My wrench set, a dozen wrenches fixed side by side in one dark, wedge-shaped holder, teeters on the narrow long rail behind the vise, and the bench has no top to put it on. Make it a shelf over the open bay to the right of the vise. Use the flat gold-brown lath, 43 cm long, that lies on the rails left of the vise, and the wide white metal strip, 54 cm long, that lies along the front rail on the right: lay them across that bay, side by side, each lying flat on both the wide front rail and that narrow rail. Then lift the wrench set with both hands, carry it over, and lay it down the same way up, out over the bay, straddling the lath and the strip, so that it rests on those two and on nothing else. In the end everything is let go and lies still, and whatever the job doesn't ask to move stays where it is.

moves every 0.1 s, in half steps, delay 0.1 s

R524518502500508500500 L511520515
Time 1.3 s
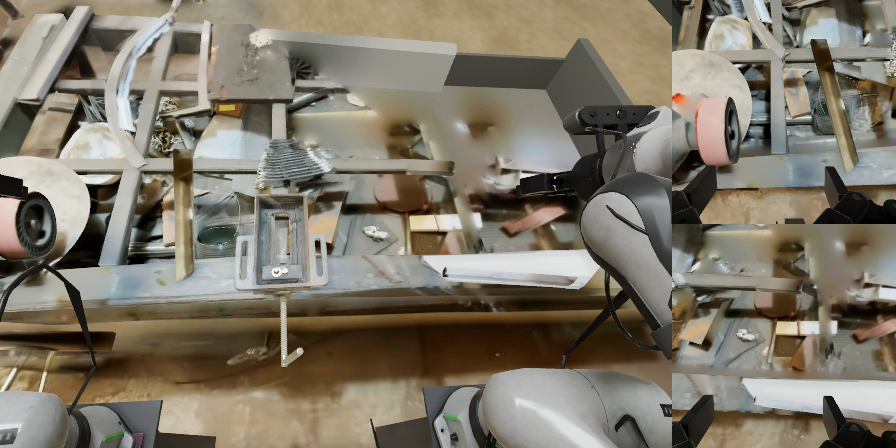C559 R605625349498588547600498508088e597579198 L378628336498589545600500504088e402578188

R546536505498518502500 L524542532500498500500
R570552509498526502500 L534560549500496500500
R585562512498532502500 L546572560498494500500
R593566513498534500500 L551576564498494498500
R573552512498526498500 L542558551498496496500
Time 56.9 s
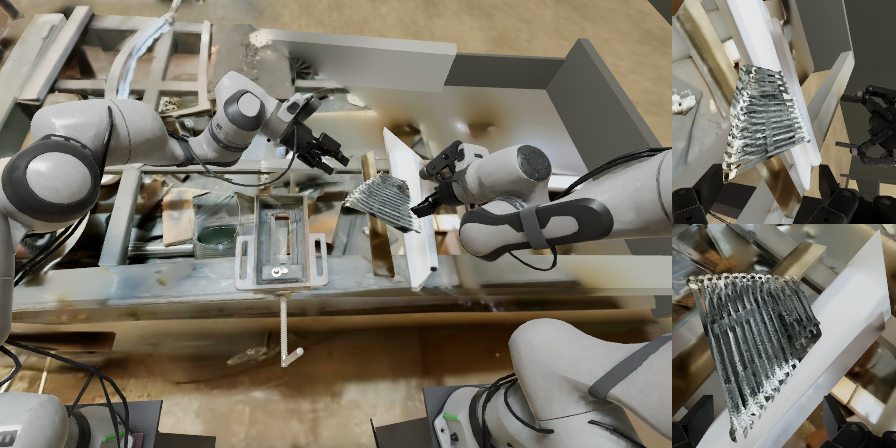C559 R576691387477589539574490567089e620559285 L523687407583550475541415467080e404617329

L508498507
L505496508
L505496508
L504496506
L502498504
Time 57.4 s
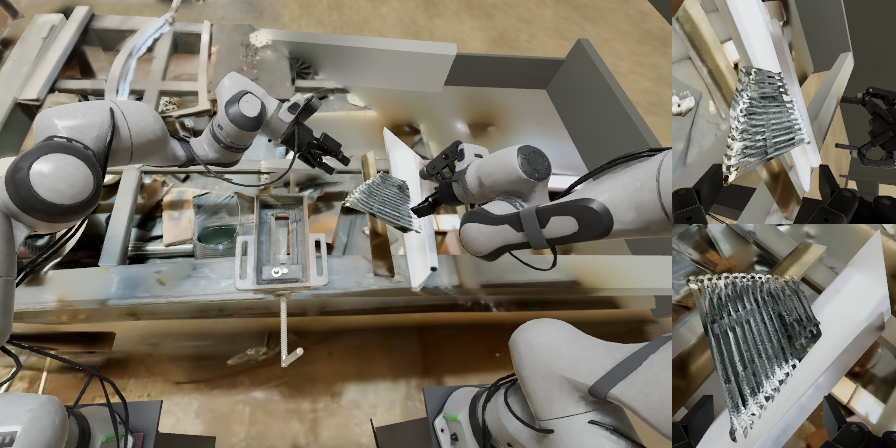C559 R576691387477589539574490567089e620559285 L524687407583549475541415468080e404617329

hold
hold
hold
hold
hold
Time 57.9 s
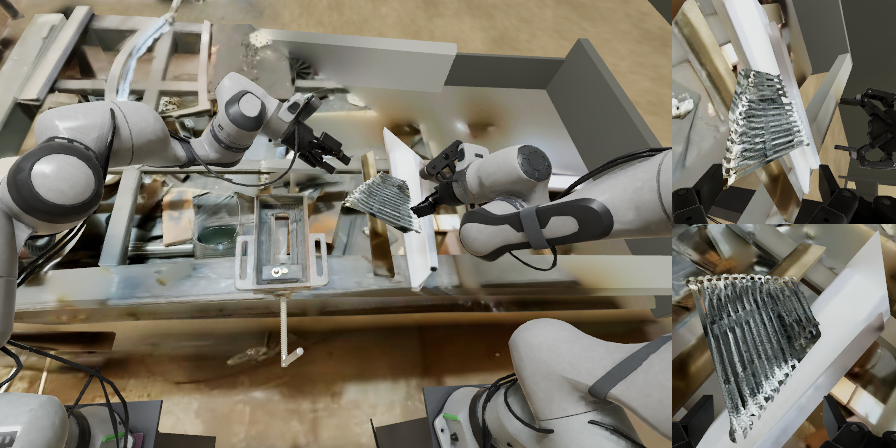C559 R576691387477589539574490567089e620559285 L524687408584549475540415467080e404618329

hold
hold
hold
hold
hold
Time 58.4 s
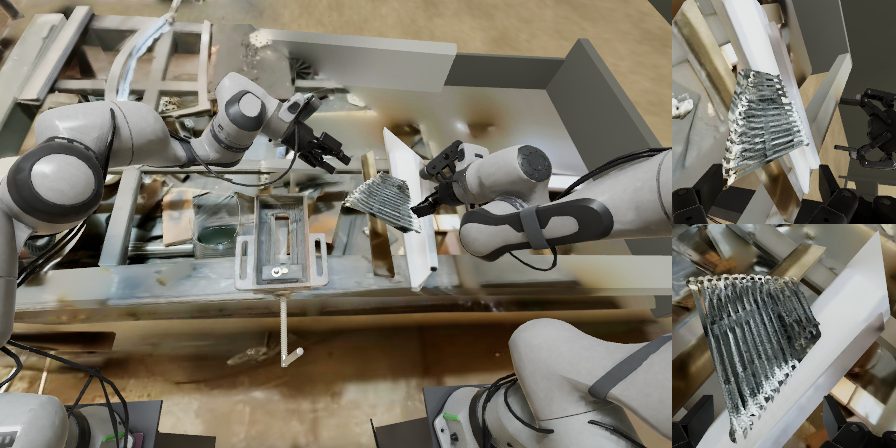C559 R576691387477589539574490567089e620559285 L524687408584549475540415467080e404618329

hold
hold
hold
hold
hold
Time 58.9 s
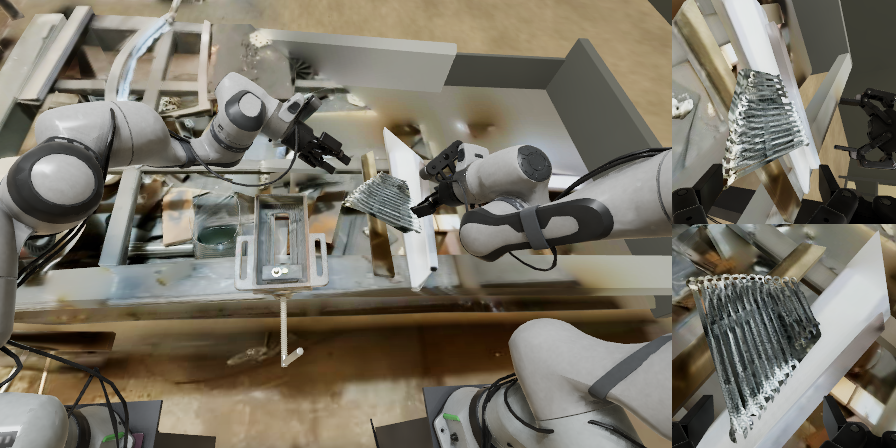C559 R576691387477589539574490567089e620559285 L524687408584549475540415467080e404618329

done
